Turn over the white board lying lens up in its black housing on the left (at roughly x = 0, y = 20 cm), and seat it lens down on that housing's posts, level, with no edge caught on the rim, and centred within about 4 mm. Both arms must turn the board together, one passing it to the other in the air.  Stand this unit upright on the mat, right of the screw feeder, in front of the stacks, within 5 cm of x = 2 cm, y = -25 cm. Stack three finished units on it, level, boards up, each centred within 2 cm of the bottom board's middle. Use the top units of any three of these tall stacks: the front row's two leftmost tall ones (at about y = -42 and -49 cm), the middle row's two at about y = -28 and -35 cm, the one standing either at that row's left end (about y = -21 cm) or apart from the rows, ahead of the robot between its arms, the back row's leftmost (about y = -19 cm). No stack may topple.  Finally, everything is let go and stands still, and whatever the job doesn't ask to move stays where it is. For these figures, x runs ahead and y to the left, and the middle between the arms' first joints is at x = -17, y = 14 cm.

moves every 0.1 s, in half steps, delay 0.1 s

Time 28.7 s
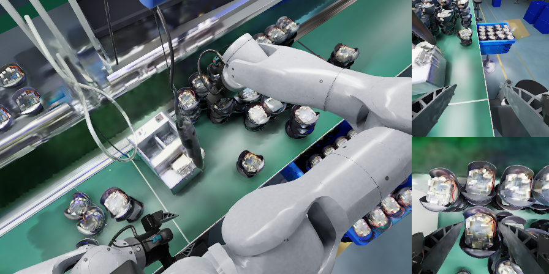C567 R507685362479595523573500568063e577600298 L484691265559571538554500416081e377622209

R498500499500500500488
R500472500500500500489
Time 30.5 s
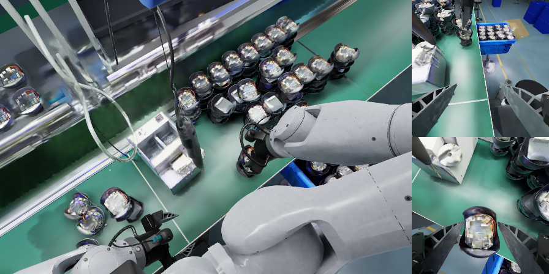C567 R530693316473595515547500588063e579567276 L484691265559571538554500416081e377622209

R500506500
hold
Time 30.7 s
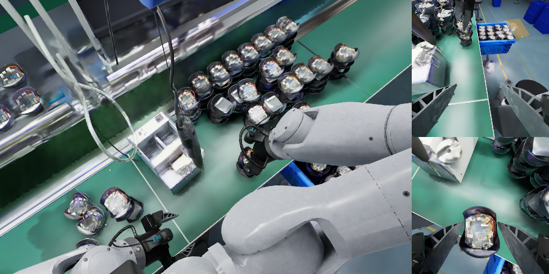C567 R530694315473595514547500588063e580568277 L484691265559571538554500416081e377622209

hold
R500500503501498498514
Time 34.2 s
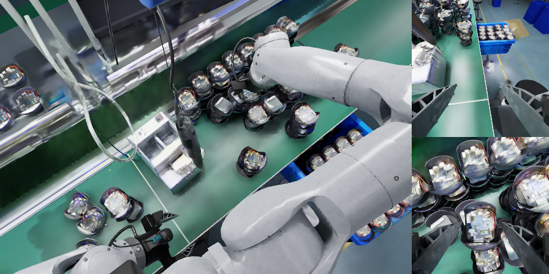C567 R531686369493595530597500524073e578588295 L484691265559571538554500416081e377622209

hold
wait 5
R500500500500500500478
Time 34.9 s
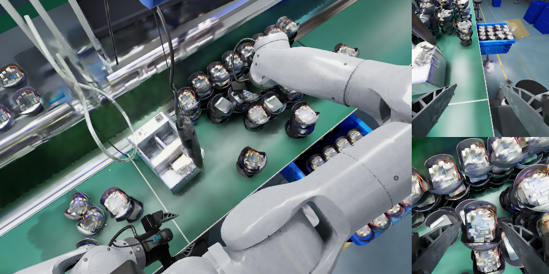C567 R531686369493595530597500524073e578588295 L484691265559571538554500416081e377622209

R500500500500500500478
R500500500500500500487
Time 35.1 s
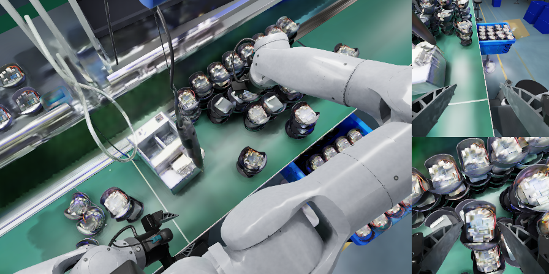C567 R531686369493595530597500524064e578588295 L484691265559571538554500416081e377622209

R500500500500500500487
R500472500500500500487
R500444500
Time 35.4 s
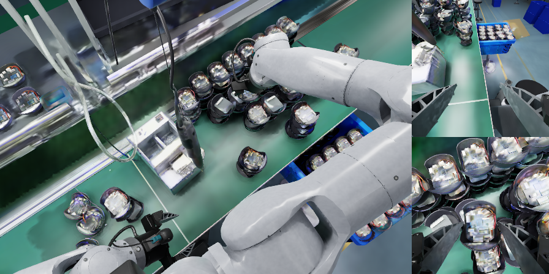C567 R531685368493596528597500524064e578586294 L484691265559571538554500416081e377622209

R500426490503492500490
R501426474504484501490
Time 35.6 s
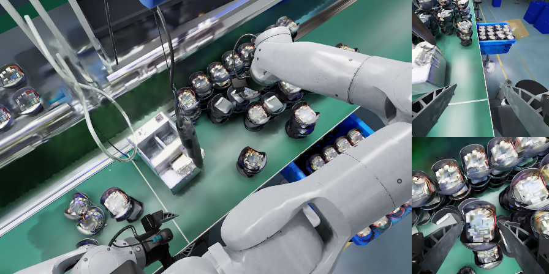C567 R531680367492596529597501525064e578583292 L484691265559571538554500416081e377622209

R506458436503466500490
R510488406502454497490
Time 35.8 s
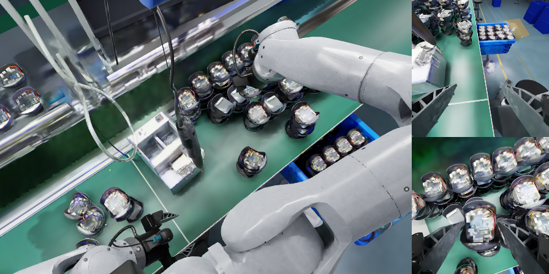C567 R530674362488595529593501537064e579576286 L484691265559571538554500416081e377622209

R510504389500450497490
R509502391500450500490
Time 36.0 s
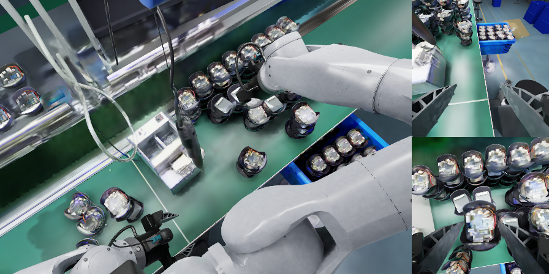C567 R531675350483595526584500554064e579570280 L484691265559571538554500416081e377622209

R510506389500452500490
R510508385500454500490
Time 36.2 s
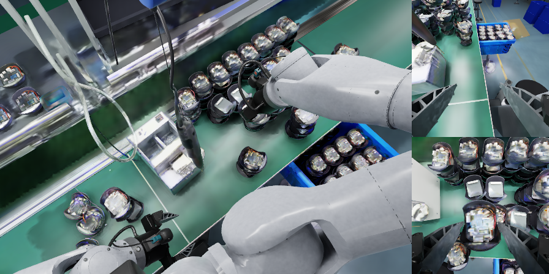C567 R531676339478595523572500569064e579565274 L484691265559571538554500416081e377622209

R509514386500462500490
R510518389500470497490
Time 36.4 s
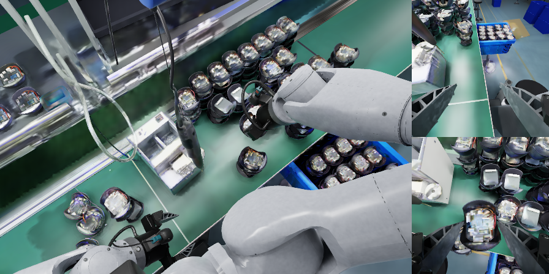C567 R531677330476595520563500578064e578562270 L484691265559571538554500416081e377622209

R506530419498482499490
R505538445498490499490
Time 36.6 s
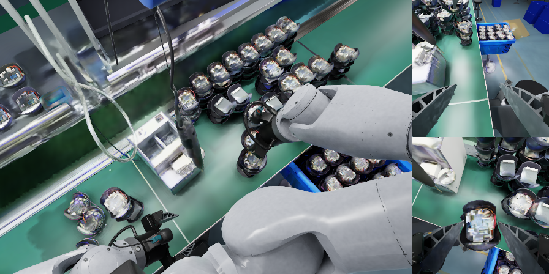C567 R532680318474595517554500584064e576559266 L484691265559571538554500416081e377622209

R504538473
R498534486
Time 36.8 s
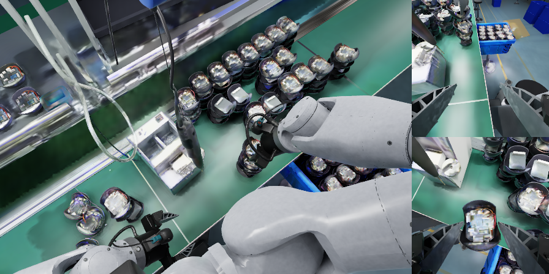C567 R533684315474595517552499585064e577560267 L484691265559571538554500416081e377622209

R498520499
R498506499
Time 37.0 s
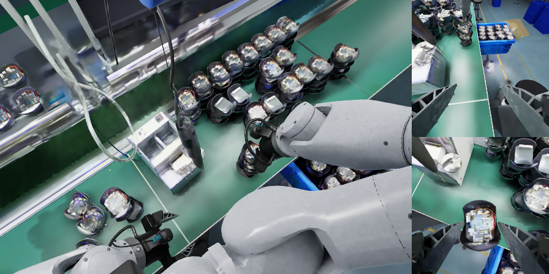C567 R532686315474595516552500585064e577561269 L484691265559571538554500416081e377622209

hold
hold
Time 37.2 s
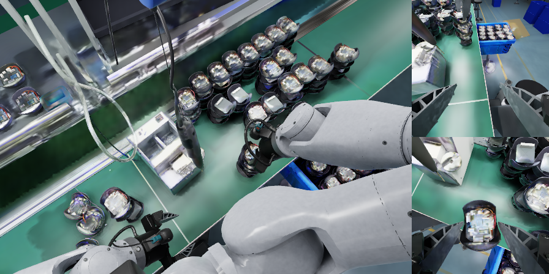C567 R532686315474595516552500585064e577561269 L484691265559571538554500416081e377622209

R500500503502500501514
R499500502502500501512
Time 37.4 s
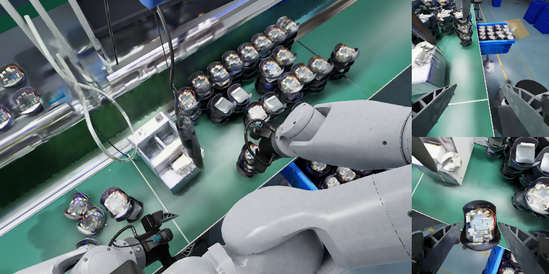C567 R532686315474595516552500585066e577561269 L484691265559571538554500416081e377622209

R502478501500500500509
R502456501
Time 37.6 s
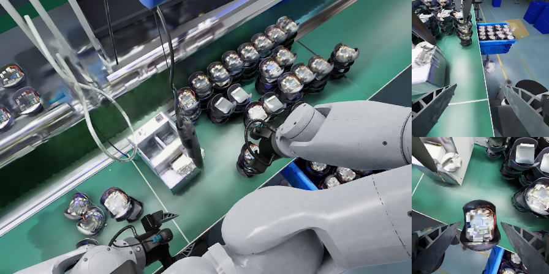C567 R532685314474595516552500585075e577560268 L484691265559571538554500416081e377622209

R519424518
R535402530
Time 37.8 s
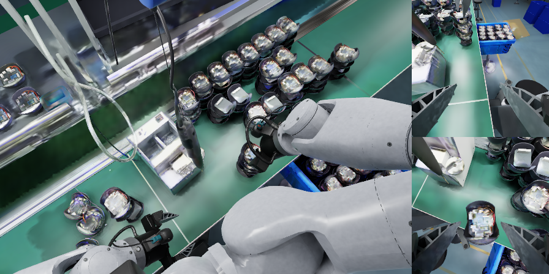C567 R533678314473595514551502586075e574556263 L484691265559571538554500416081e377622209

R551412546504502498500
R554434548505502496500
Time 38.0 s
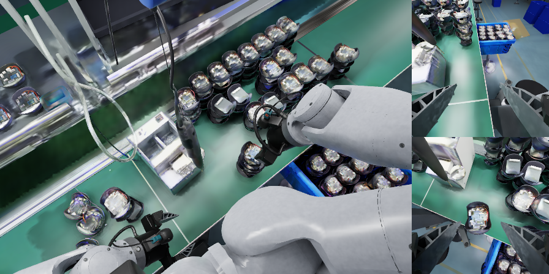C567 R537669318473595514552502586075e572553258 L484691265559571538554500416081e377622209

R532466530e499498480
R512488514e505504489
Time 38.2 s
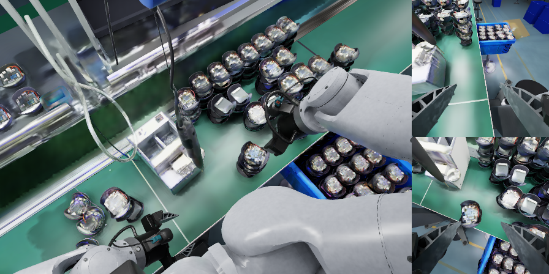C567 R542665321475595516552500585075e571552255 L484691265559571538554500416081e377622209

R498496503
hold
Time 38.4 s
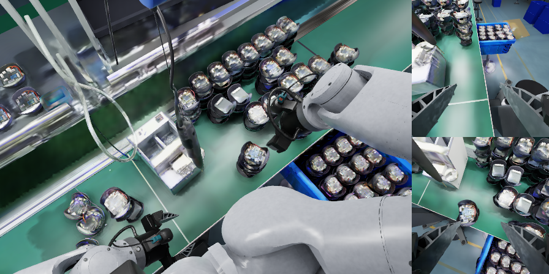C567 R542665322475595516552499585075e571552255 L484691265559571538554500416081e377622209

hold
hold
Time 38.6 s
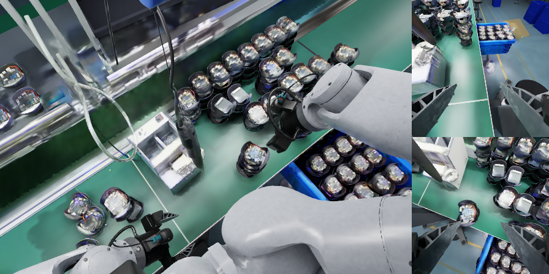C567 R541665322474595516552500585075e571552255 L484691265559571538554500416081e377622209

hold
hold
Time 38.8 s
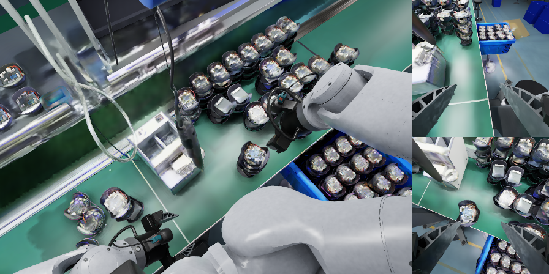C567 R541665322474595516552500585075e571552255 L484691265559571538554500416081e377622209

hold
hold
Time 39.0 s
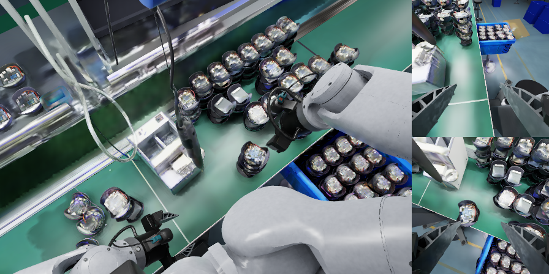C567 R541665322474595516552500585075e571552255 L484691265559571538554500416081e377622209

hold
hold
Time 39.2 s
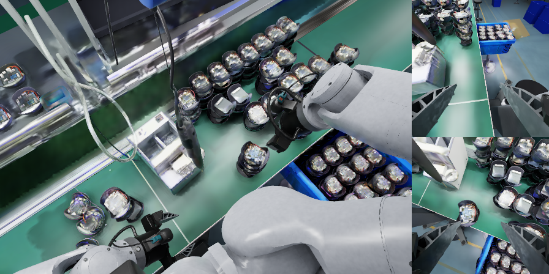C567 R541665322474595516552500585075e571552255 L484691265559571538554500416081e377622209

hold
hold
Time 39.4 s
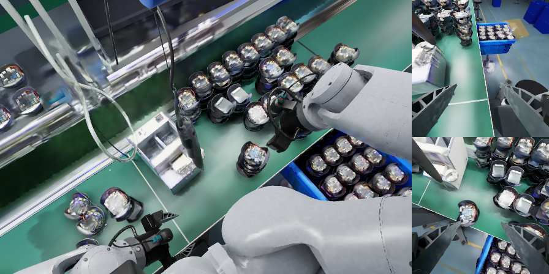C567 R541665322474595516552500585075e571552255 L484691265559571538554500416081e377622209

hold
hold
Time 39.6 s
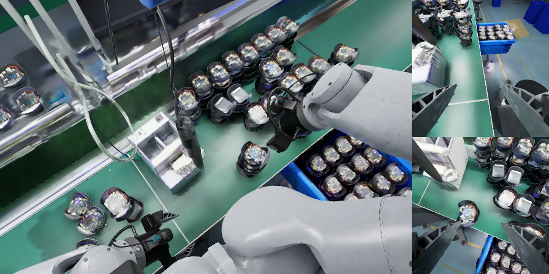C567 R541665322474595516552500585075e571552255 L484691265559571538554500416081e377622209

done
